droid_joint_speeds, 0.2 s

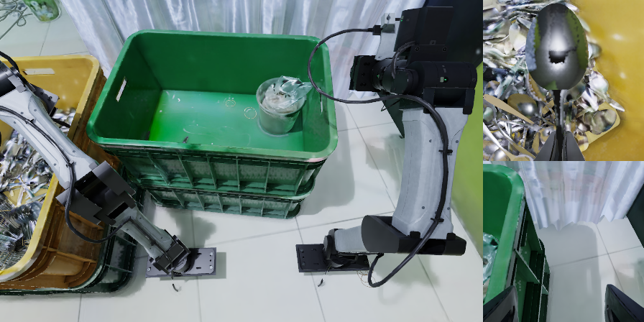R joints -4 81 117 -75 0 0, 330 -254 522, 78 -6 -62, -8 -100 0, 59. L joints 45 108 132 -80 3 -26, 318 534 423, 43 36 -82, 87 -40 28, 6. Camera -120 33 941, 48 0 -87, -3 -100 -2

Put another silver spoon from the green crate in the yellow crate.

[0.00, 0.00, 0.00, 0.00, 0.00, 0.00, 0.39, -0.06, 0.16, -0.55, 0.15, -0.07, -0.01, 1.00]
